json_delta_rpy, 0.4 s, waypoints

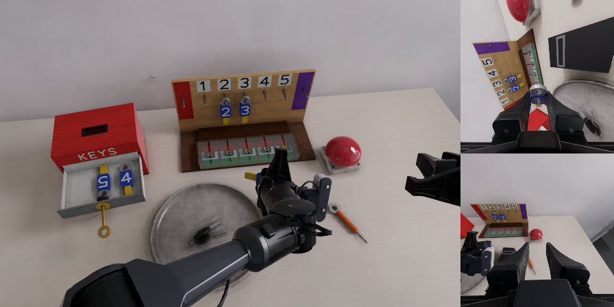R 264 -322 308, 86 -4 -50, -5 -100 -1, 32. L 366 -98 134, 76 -3 -65, -64 19 -75, 28. Camera 14 24 698, 61 -7 -79, -12 -99 0

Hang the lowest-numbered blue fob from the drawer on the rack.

{"right": {"position": {"x": 0.1, "y": 0.0, "z": -0.3}, "grip": 0.33}, "left": {"position": {"x": 82.3, "y": 32.9, "z": -2.8}, "rotation": {"roll": -35.4, "pitch": 5.9, "yaw": 27.2}, "grip": 0.00}}
